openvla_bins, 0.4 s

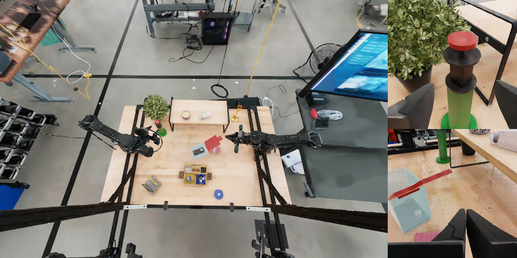R 215 51 948, -91 -14 40, 31 -86 40, 0. L -264 -1 965, 42 -62 66, 89 40 -19, 49. Camera 1037, 0 -42 -91

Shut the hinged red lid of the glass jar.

97 134 112 127 129 126 0 128 128 128 128 128 128 159
